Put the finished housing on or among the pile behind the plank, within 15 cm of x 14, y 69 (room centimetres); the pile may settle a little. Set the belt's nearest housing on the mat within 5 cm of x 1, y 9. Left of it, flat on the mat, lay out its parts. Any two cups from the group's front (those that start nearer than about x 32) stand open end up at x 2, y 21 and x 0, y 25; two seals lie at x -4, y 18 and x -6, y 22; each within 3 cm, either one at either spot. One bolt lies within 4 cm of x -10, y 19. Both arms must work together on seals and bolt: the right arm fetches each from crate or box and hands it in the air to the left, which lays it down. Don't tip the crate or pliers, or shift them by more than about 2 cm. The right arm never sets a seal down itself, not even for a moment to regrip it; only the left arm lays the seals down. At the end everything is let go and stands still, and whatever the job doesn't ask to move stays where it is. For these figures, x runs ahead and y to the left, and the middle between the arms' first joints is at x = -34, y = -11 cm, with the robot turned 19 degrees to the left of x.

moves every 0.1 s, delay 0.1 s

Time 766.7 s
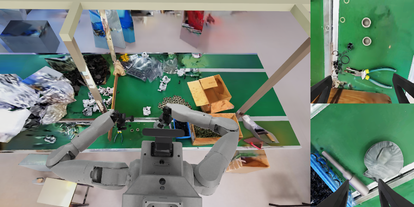C559 R527828393494598483414504551043e625756353 L445820389521597508513505401089e365762301

R529500504504498499500e520500484 L526496520
R531500504505496499500e521501481 L525498523
R536502501505495499500 L531499529500500499500
R530505499502498499500 L527496519
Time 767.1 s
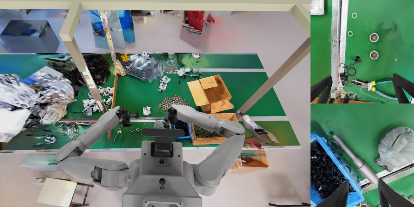C559 R540828395497600491411501545043e634755346 L456821397522597507513504401089e373771311

R529506501502498499500 L525495520
R529506503504495500500 L525498522e524518523
R535507503505494499500e521501477 L531500527500500499500e531521528
R529506501503498498500e516503481 L529498517500501497500
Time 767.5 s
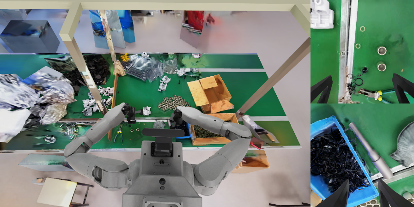C559 R552830396498600496408500540043e641753340 L465821404522597507513504401089e381776319

R523509498501499499500 L527498517
R518510498502497500500 L526499521499500499500
R520509502503496500500 L531499527
R518506501 L527495519
